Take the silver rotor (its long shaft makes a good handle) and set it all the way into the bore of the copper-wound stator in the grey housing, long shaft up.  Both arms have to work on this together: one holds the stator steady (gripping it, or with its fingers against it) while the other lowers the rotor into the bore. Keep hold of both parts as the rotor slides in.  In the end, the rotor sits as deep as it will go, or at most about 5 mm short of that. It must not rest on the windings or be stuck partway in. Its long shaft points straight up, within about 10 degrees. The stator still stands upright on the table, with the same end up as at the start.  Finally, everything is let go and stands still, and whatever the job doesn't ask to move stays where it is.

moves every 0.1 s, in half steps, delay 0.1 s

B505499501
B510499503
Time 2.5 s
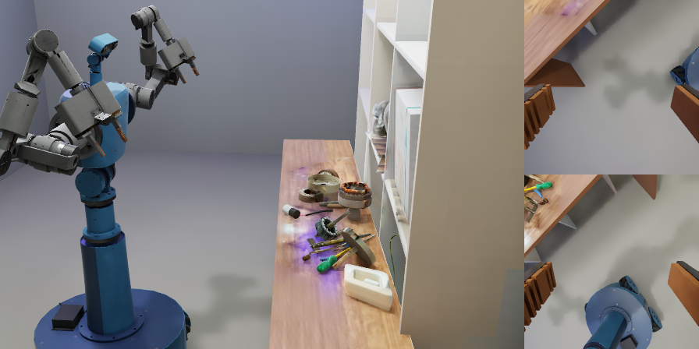C520 R406603594547588496437530428068 L428603836548587494438529427068 E500534

B515498505
L496502500 B518498506
B519497506
B519497506
B519497507
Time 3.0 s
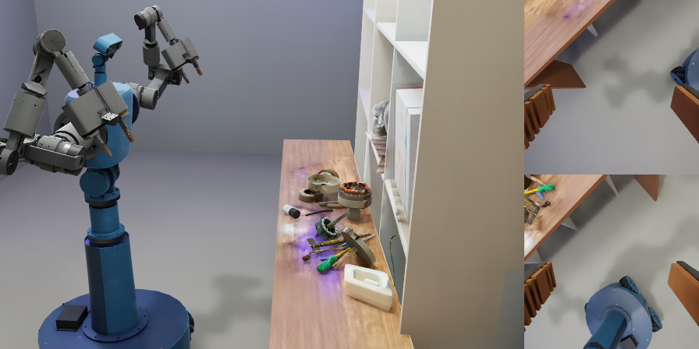C520 R411603593547588496438530428068 L432603836548587494439529426068 E500534

B519497507
B519497506
B518498506
B518498506
B518498506
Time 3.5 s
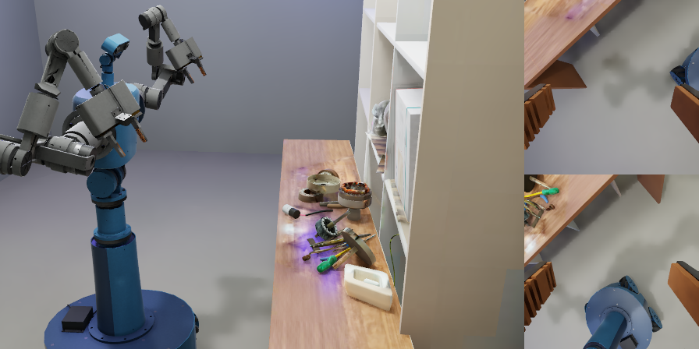C520 R419603593548588497439530427068 L436603836548587495440529426068 E500534

B519497507
B519497507
B519497507
B519497507
B519497506
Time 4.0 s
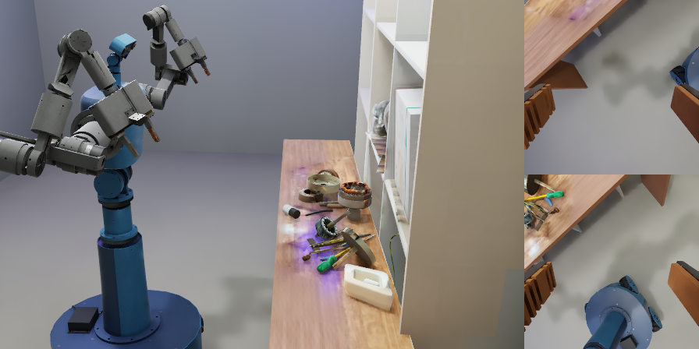C520 R427603593548588498440530426068 L440603836548588496441529425068 E500534

B519497506
B519497506
B518497506
B518497507
B518498507
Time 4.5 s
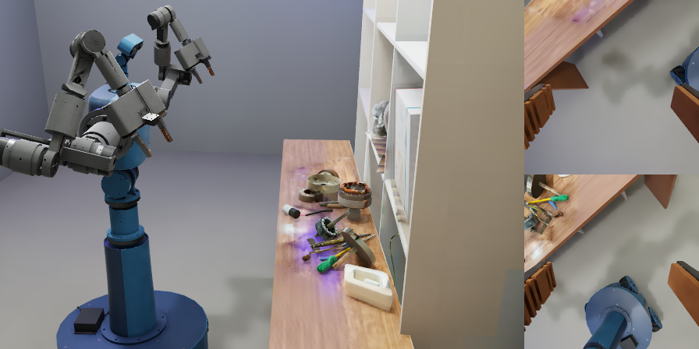C520 R436603593548588498441530425068 L445603836548588496442529424068 E500534

B519498506
B519498506
B519497506
B519497506
B518497507
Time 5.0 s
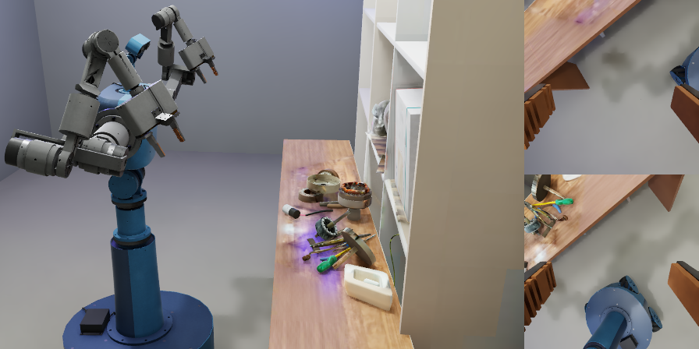C520 R444603593548588499443530424068 L449603837548588497443529423068 E500534

B518497507
B518497507
B519497507
B519497506
B519498506
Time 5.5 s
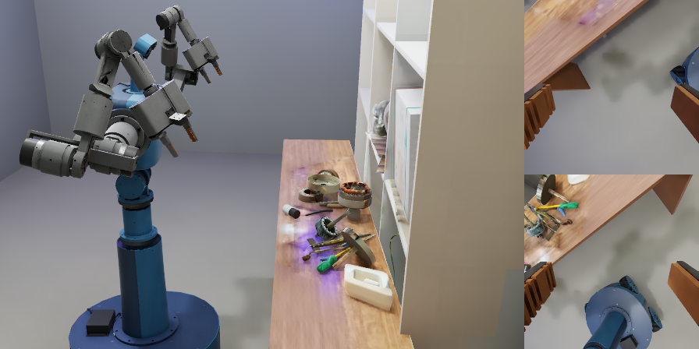C520 R452603593548588500444530423068 L453603837548588498445529422068 E500534

B519498506
B519498506
B519498507
B519497507
B518497507
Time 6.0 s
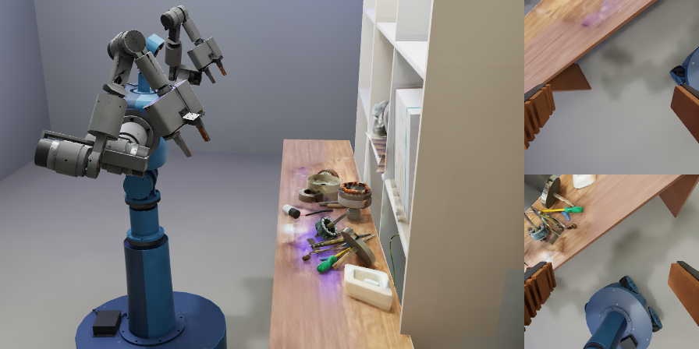C520 R460603594548588501445530422068 L458603837548588499446529421068 E500534

B518497507
B518497506
B518498506
B519498506
B519498506
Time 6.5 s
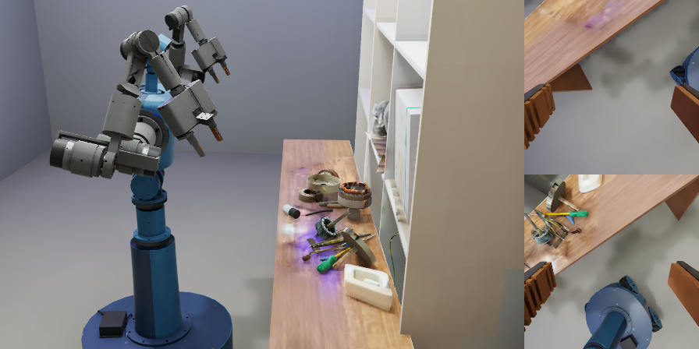C520 R468603594548588501446530421068 L462603838548588499447529420068 E500534

B519498507
B519498507
B519498507
B519498507
B519498506
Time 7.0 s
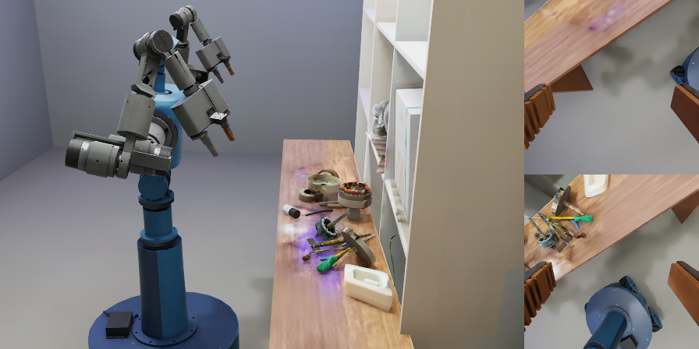C520 R476603595548588502448530420068 L466603838548588500448529419068 E500534

B519498506
B518498506
B518498506
B518499507
B519499507
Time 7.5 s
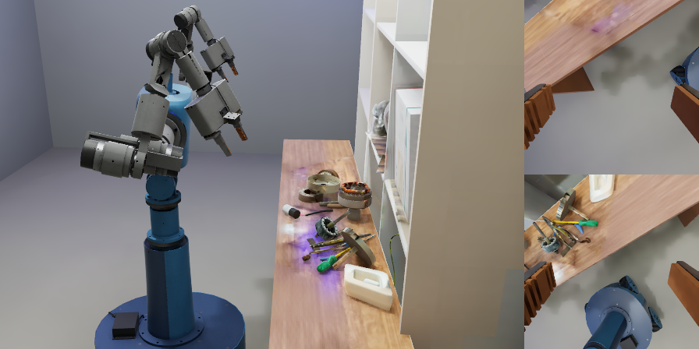C520 R484603595548588503449530420068 L470603838548588501450529419068 E500534

B519499506
B519499506
B519498506
B519498507
B519498507
